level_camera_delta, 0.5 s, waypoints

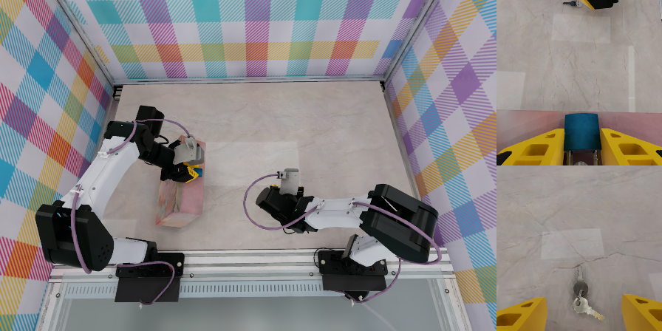R 111 863 356, 4 64 76, 100 -1 -4, 50. L -167 727 357, 63 78 1, 5 -3 -100, 24. Camera 913, -1 89 45, 100 1 0

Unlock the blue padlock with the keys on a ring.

R500500500500500500499 L498488494503502492476
